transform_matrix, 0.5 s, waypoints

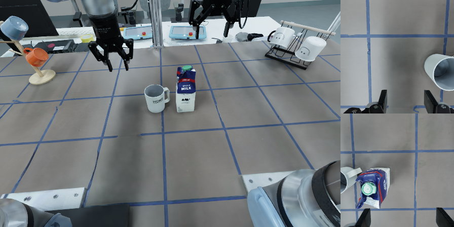R 461 -181 299, 0 0 -100, 0 -100 0, 87. L 457 135 214, 0 0 -100, 1 -100 0, 53. Camera -48 -23 527, 66 -2 -75, -7 -100 -3
right matrix: 1.000 0.001 0.003 0.461 0.001 -1.000 -0.001 -0.181 0.003 0.001 -1.000 0.299; gripper: 0.087
left matrix: 1.000 0.006 -0.004 0.457 0.006 -1.000 0.001 0.135 -0.004 -0.001 -1.000 0.214; gripper: 0.053

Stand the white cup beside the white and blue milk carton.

right matrix: 1.000 0.001 0.002 0.461 0.001 -1.000 -0.001 -0.181 0.002 0.001 -1.000 0.299; gripper: 0.088
left matrix: 1.000 0.006 -0.003 0.457 0.006 -1.000 -0.001 0.137 -0.003 0.001 -1.000 0.216
